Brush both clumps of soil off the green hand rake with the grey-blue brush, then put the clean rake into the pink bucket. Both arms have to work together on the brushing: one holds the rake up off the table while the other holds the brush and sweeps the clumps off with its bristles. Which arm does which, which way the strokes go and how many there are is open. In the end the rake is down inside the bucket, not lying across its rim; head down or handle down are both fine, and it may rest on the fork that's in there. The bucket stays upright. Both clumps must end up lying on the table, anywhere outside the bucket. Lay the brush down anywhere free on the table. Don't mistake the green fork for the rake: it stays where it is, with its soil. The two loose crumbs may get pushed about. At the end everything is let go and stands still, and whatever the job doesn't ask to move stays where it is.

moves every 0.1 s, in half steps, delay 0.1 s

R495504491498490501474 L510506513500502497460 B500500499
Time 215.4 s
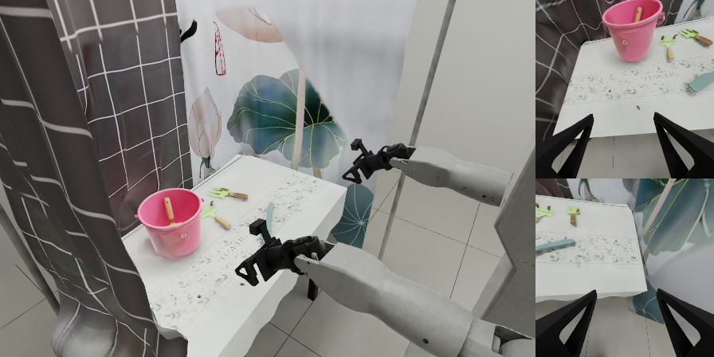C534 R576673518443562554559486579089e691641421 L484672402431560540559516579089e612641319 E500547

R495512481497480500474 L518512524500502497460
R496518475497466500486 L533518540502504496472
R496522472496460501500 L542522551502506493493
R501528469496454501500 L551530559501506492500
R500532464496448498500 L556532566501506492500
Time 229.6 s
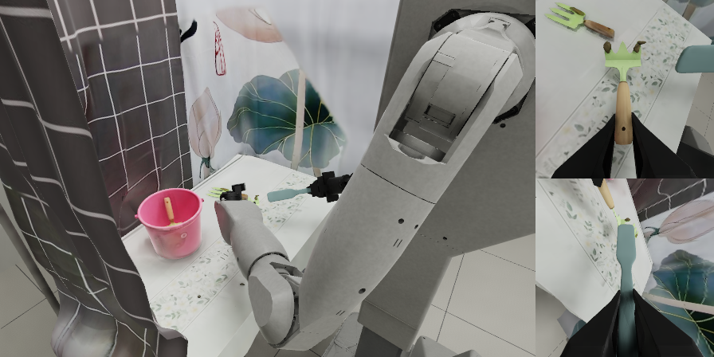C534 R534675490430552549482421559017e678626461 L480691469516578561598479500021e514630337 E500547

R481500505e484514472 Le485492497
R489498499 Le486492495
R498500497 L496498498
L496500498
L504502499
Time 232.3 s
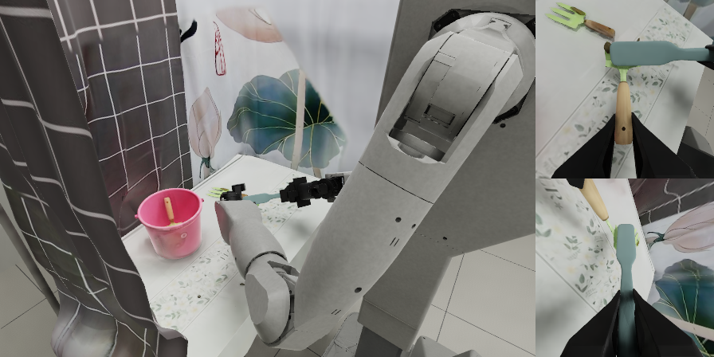C534 R510683494432552551482420558017e653638450 L480692469516578561598480500021e512629337 E500547

R467504503e461510479
R474502502e468508475
R499492498
R520486490
R548478496
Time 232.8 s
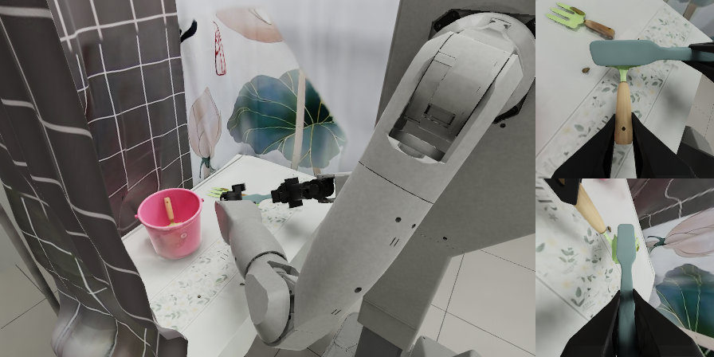C534 R505683493432552551482420558017e648639447 L480692469516578561598480500021e512629337 E500547

R570484499
R585490502e577478481
R590490501e580474476
R579490497
R565492490
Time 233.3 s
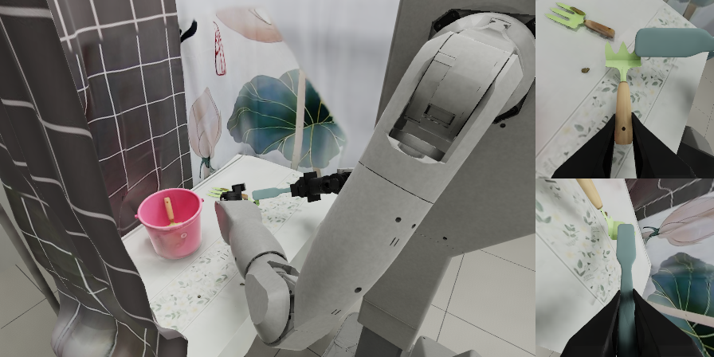C534 R522678495432552553483420557017e663635445 L480692469516578561598480500021e512629337 E500547

R550494496
R537494502
R517494502
R504496499e503498490
Re498500491
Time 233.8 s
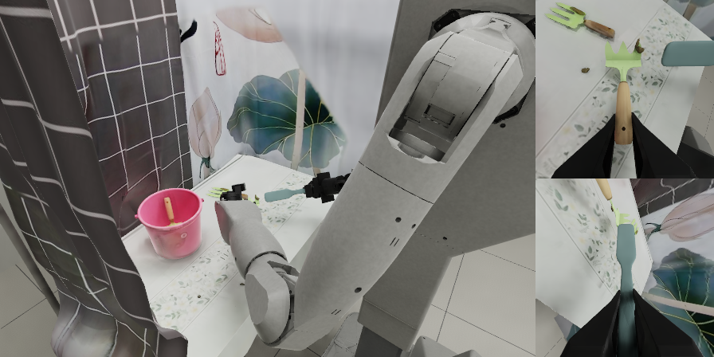C534 R532678493432553551482420558017e673631443 L480692469516578561598480500021e512629337 E500547

R500496503
hold
hold
hold
hold
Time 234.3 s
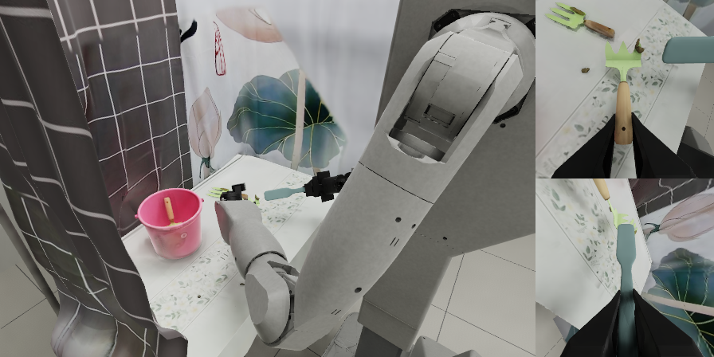C534 R531677494432552552482420558017e672631443 L480692469516578561598480500021e512629337 E500547

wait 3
R493506501
R484510499
R475516504501500502490
R465516507
R460514511
R459512512
R457508510
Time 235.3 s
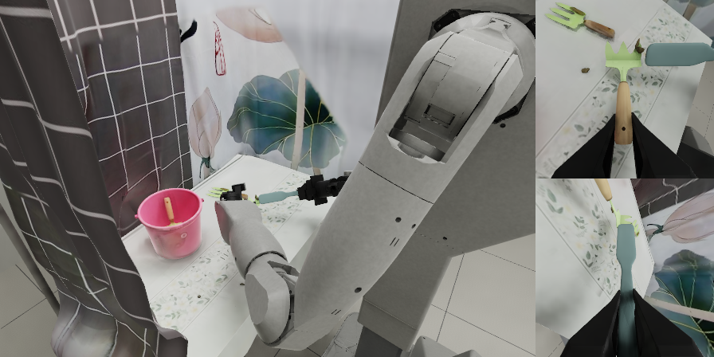C534 R525682495432553551482421558017e666634443 L480692469516578561598480500021e512629337 E500547

R456506509
R452506504 L508500501
R450504504 L516500501
R450502504 L525498503501504494490
R448500502 L535498506503506490490
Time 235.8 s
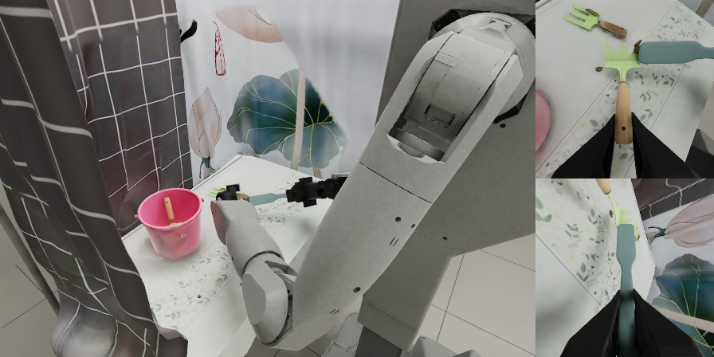C534 R516685495433553552482420558017e657637443 L474692467509579560599486504022e511628336 E500547

R448498502e451512492 L545498508503508488490
R450496504e453512491 L553498510503510485490
R454494500 L561496513505510484490
R458492502 L568496516505510484490
R481480495 L573496516505512481490
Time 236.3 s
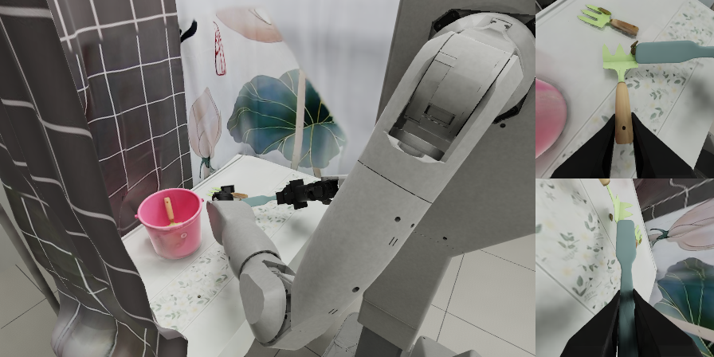C534 R509687496434554553482421558017e650639442 L468692466504581559599490507022e510628336 E500547

R499468486 L579496517505514481490
R527464486501496504490 L579496517505512481490
R543462487502494506490 L569498514505510484490
R559466487502494506490 L559504510503508485490
R571474488501494504490 L542506505503506490490
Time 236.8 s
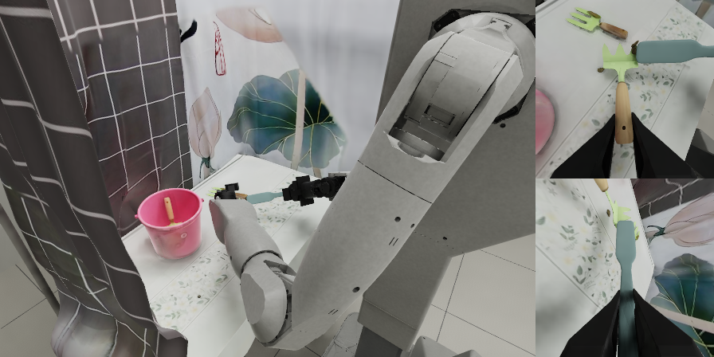C534 R517683496435553554482420558017e656637442 L475691468512579560599484503022e511628336 E500547

R567478491501496504490 L520504502
R567486499 L487502500498496504490
R554494504 L475498497499496506490
R540496502 L479494499
R519500498 L489498499
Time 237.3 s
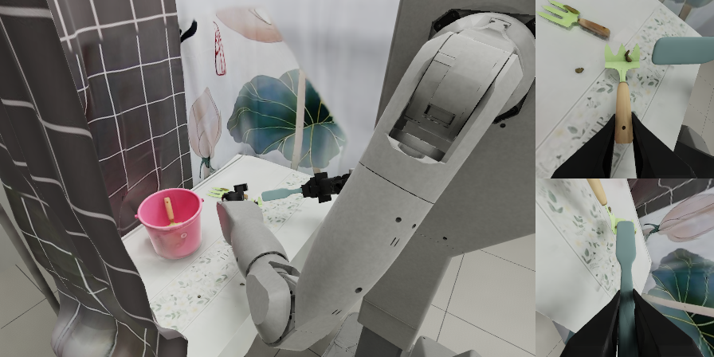C534 R530678493432552552483420557017e670632440 L482692469518577561598478499022e512629337 E500547

R506498501
R501496504
R501496504
hold
hold
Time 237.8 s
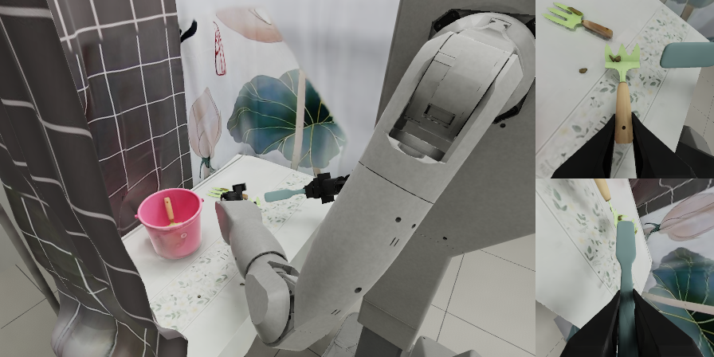C534 R532678493432552552483420557017e672631440 L481691469517577561598479500022e512629337 E500547

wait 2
R491504502497502500490
R483508501494504499490
R471512502493506498490
R463514501493506498490
R457514503
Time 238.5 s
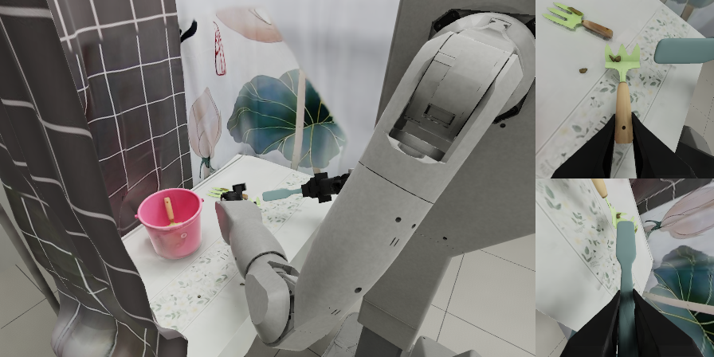C534 R529679495434553553484421559017e669633440 L481691469517577561598479500022e512629337 E500547

R456516502
R457518500
R457518500
R456514499
R454510500
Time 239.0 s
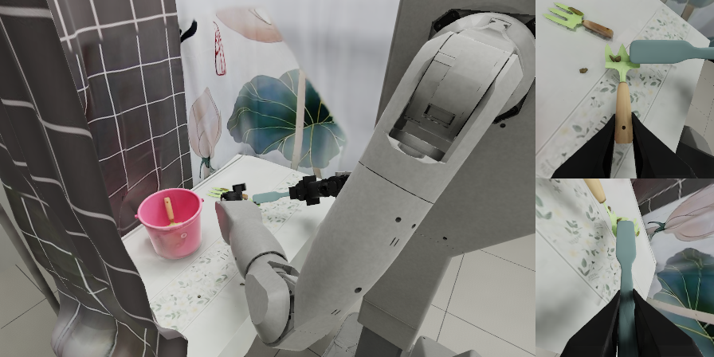C534 R519684496435554553485422561017e658637440 L481692469517577561598479500022e512629337 E500547

R453506498e452512487
R455506497e451512485
R455508492
R458508495
R466504499
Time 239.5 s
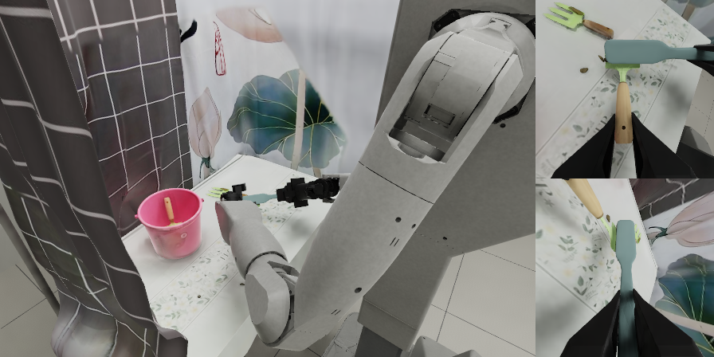C534 R509686496435554553485422561017e648639438 L481692469517577561598479500022e512629337 E500547

R473504498
R497492492
R515478491
R542472493
R566482494e563484484
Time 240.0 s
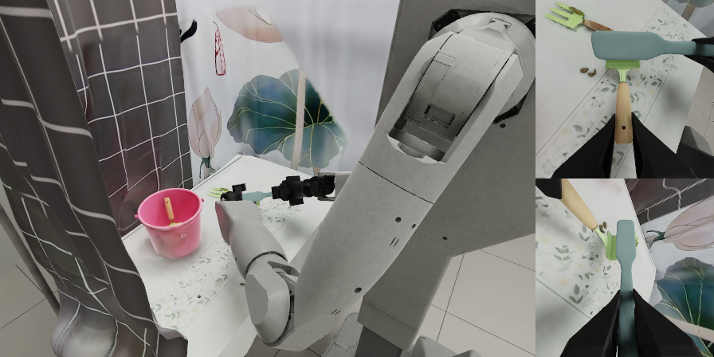C534 R507682495434553553486422561017e647639438 L481692469516577561598479500022e512629337 E500547

R588492495e578478480
R593494496
R581494493
R570494496
R552496495
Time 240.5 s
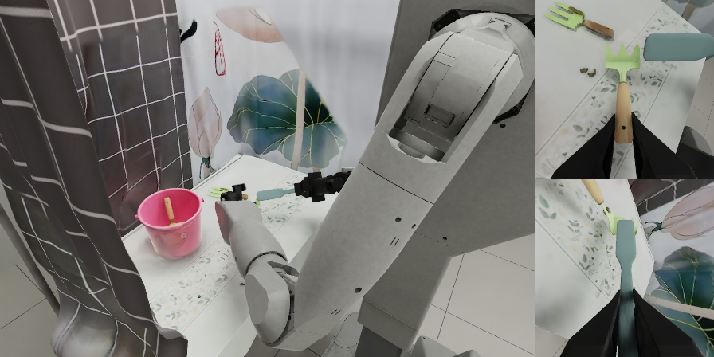C534 R526679495435554553485422561017e664635435 L481692469517577561598479500022e512629337 E500547

R536494497
R518498497
R506500498
hold
hold
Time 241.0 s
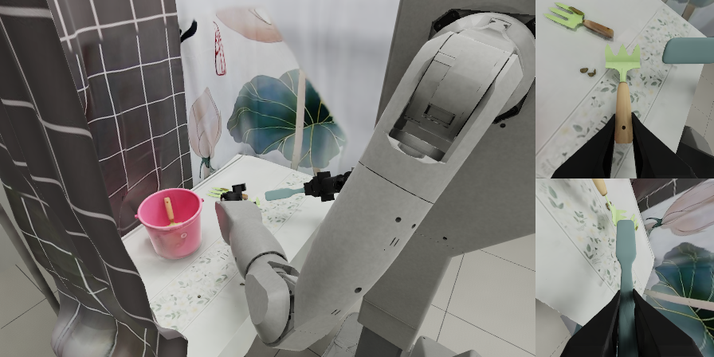C534 R532678494435555553484422561017e670632435 L481692469517577561598479500022e511628337 E500547

hold
R500504500496500501490 L491490505498508504490
R500506503491502502490 L483480508496516508490
R501510504488504504490 L459460516495524514490
R501514504486504505490 L445448520495528516490
R498518501482504506490 L430432527494534522490
R497520502478504507490 L422424530494540525490
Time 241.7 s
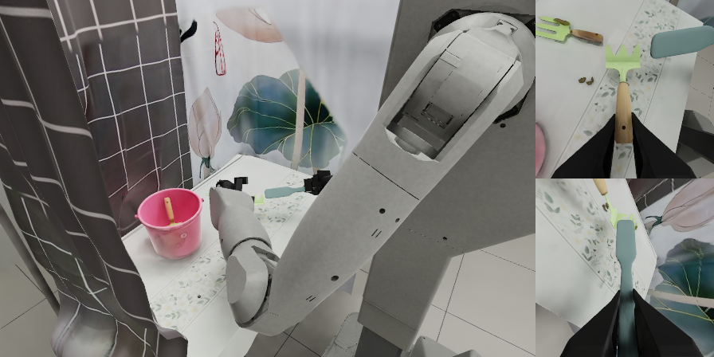C534 R532679497433556550489427567017e669632434 L479686472523581554597485480022e500622341 E500547

R498522507476506508490 L422420533492548526490e396418555
R498524507476506508490 L419414535492554529490e396410565
R498526504472506509490 L414410536490556530490e401406569
R497516500482504506490 L422420530492546526490e421420558
R496514505484504505490 L418414531491548527490e426418565
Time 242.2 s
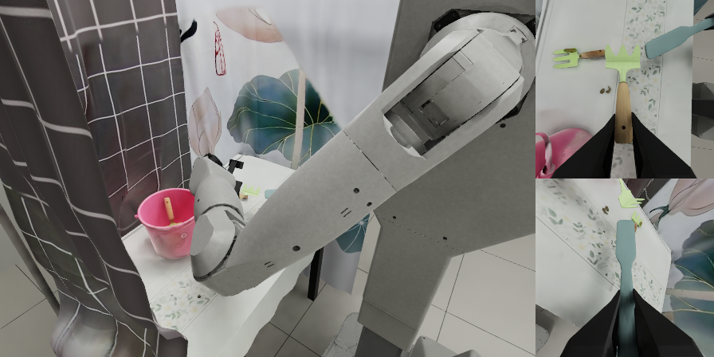C534 R533685499432561541498442582017e666633431 L469674477526587542588497452022e484610350 E500547

R496508501488502504490 L431430525493538523490e444436551
R495512504483504508490 L429426530494540525490e450434556
R497512502488502504490 L451444525498526517490
R496516505484504505490 L453440531497528515490
R495520506476506508490 L452444522493540518490
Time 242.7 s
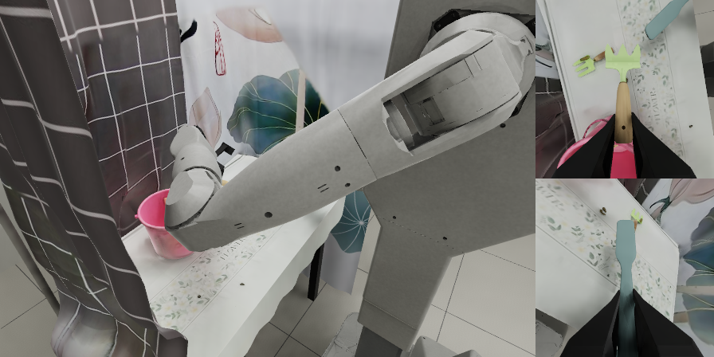C534 R533688501430562536503452588017e663634429 L455661481522593530569507428022e472596361 E500547

R493522508471506512490 L436436525491548525490
R495526509473506511490 L424422523495546526490
R493528508472506509490 L422422517495544526490
R495530506472506509490 L426440496493546523490
R492530506473506511490 L425452482493546523490
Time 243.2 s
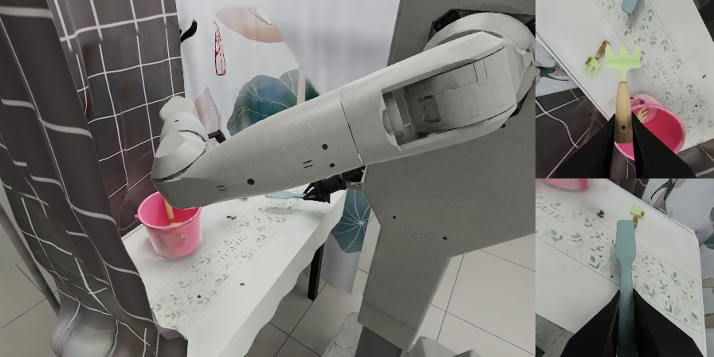C534 R532694504426563525511475596017e658636428 L441647484513598515530510405022e466583371 E500547

R495534506476506511490 L422464462493544523490
R492536503477506510490 L418470447492544522490
R493536501484504505490 L418480430492538522490
R492534499488502504490 L422484426493534521490
R493528498492500503490 L438492434495526514490
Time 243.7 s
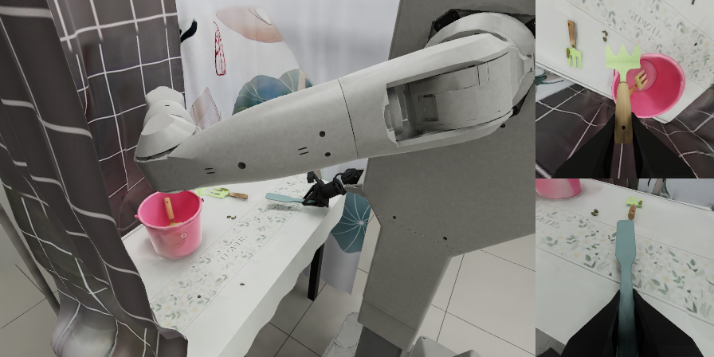C534 R532703506423561518518493598017e653637428 L423641472498600504487504401021e461574369 E500547

R496524498e495502509 L453498446497520510490
R496518495 L466498463499514508490
R498512497 L479498476499510506490
R496504498 L491496492
R496500498 L497494500
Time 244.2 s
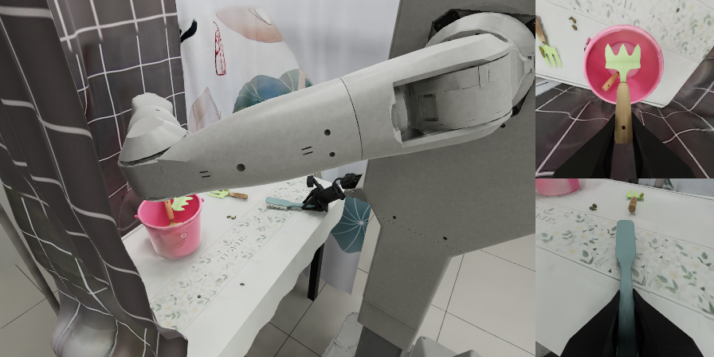C534 R532708506423561517519496598017e651638429 L413641460491600502473499404021e459571360 E500547

R496500498 L500494503
R496500498 L500496503
R496500498 L498496504
L498496504
hold
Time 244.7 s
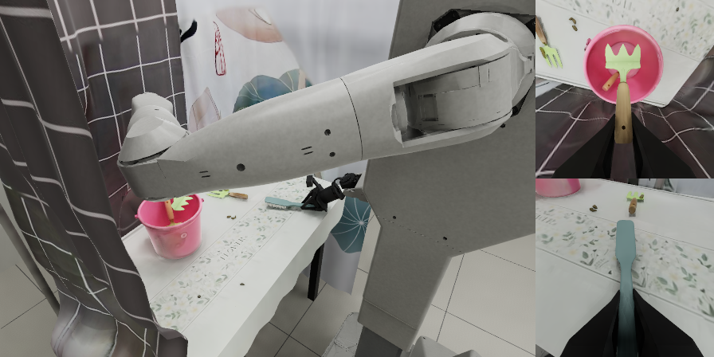C534 R532707506422561517519496598017e650638429 L414641461491600502472500404021e459571360 E500547

hold
hold
hold
R499500498500500500534 L499516498
R500498500500500500534 L497530500
R500500500500500500527 L500550497
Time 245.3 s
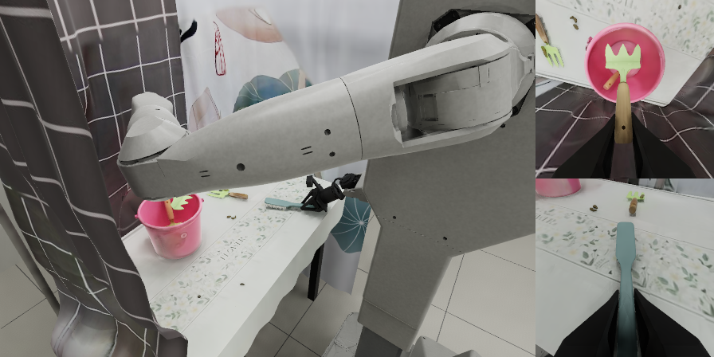C534 R532708506422561517518496598032e650638429 L413641461490599504472501404021e459572360 E500547

R502502499500500500508 L503566498
R502500499 L505582496
L506590498
R509486498 L506594498
R516472498 L509598498
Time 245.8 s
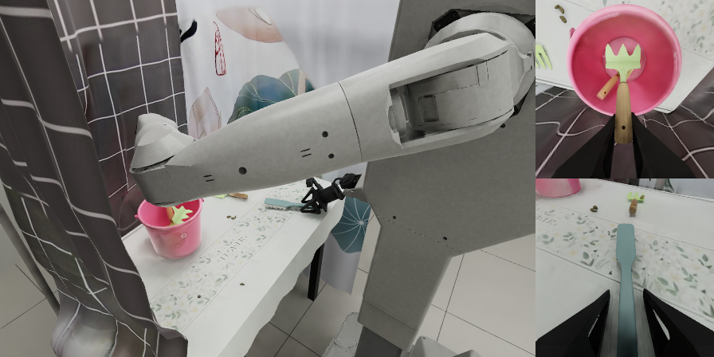C534 R531707506422560517518496598049e651638429 L412658461490599504472501404021e462578363 E500547

R524450494 L508590497
R535444490 L509580498
R538444493 L507562499
R534448494 L506550501
R524460494 L504534502
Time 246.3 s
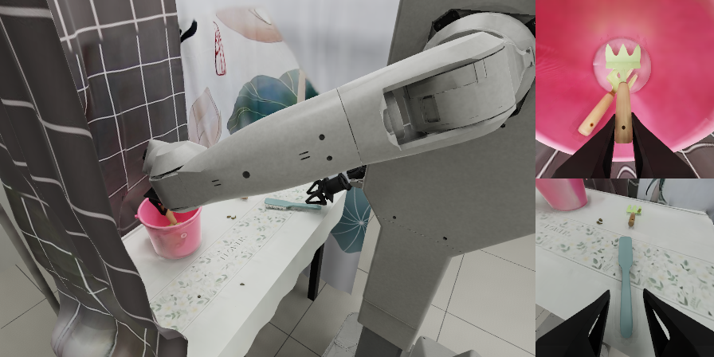C534 R536694505422560517518496598049e658636426 L413678460490599503472500404021e466585369 E500547

R519470495 L503526500
R510486497 L503516500
R509498498 L502508499
L503504498
L503502498
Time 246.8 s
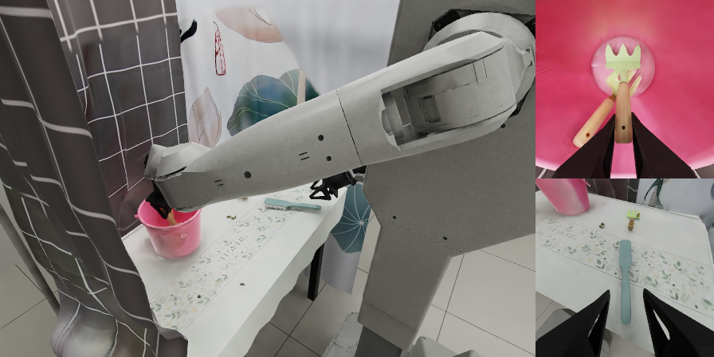C534 R539689504422560517518496598049e661634424 L413681461490599503472500404021e467587371 E500547

L503502498
hold
L502502499499500498517
L500502500500500500517
L501500502500500500516
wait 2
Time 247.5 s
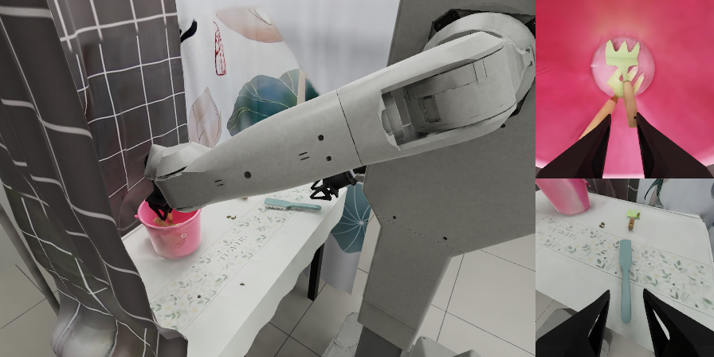C534 R539689504422560517518496598049e662634424 L413681461491600503472500404037e467587371 E500547

hold
hold
L500486500
L500472500
L500454500
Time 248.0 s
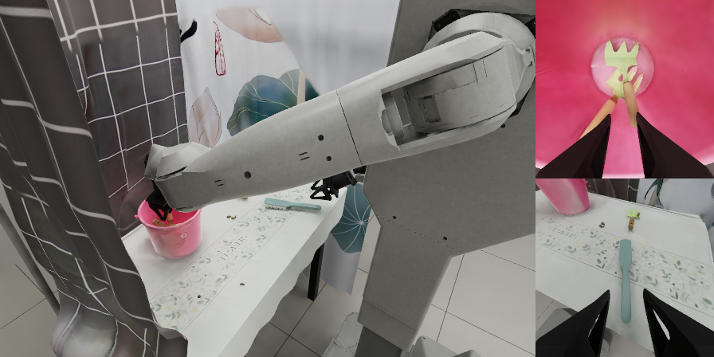C534 R540689504422560517518496598049e662634424 L414681461491600502471499404037e467586371 E500547

L494436502
L493418501
L497410500
L510414503
L519422505
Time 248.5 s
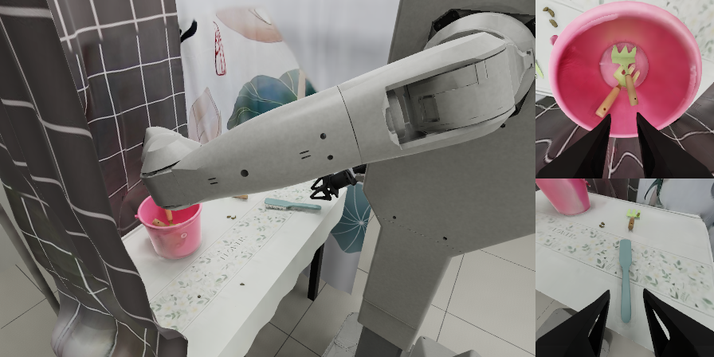C534 R540689504422560517518496598049e662634424 L415664461491600502471499404037e463581365 E500547

L525440506
L525452506
L518468504
L512478503
L504488499
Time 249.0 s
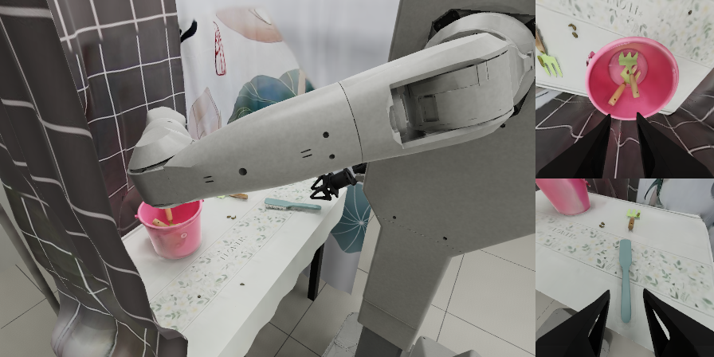C534 R540689504422560517518496598049e662634424 L421652463491600503471500404037e461576361 E500547

L500494497
L498496497
L498496497
L499496498
hold
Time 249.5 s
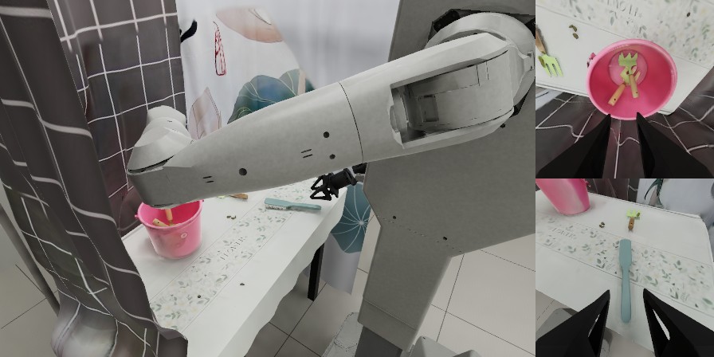C534 R540689504422560517518496598049e662634424 L421651463491600502471500404037e461576361 E500547

hold
hold
hold
hold
hold
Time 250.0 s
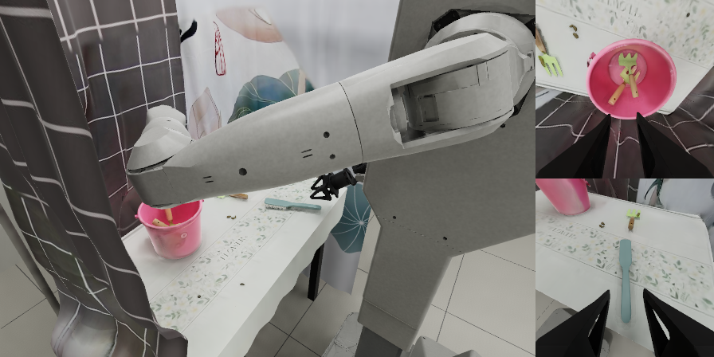C534 R540689504422560517518496598049e662634424 L421651463491600502471500404037e461576361 E500547

hold
hold
hold
hold
hold
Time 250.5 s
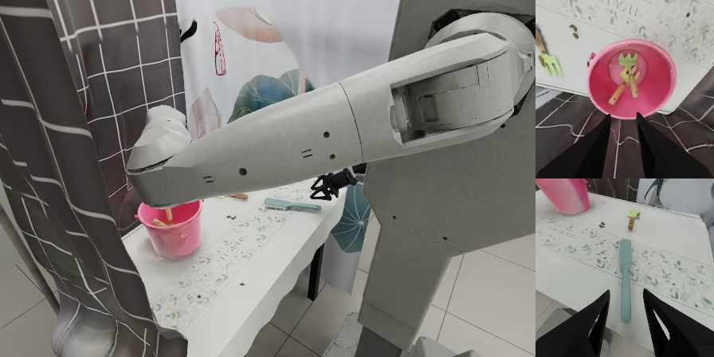C534 R540689504422560517518496598049e662634424 L421651463491600502471500404037e461576361 E500547

done
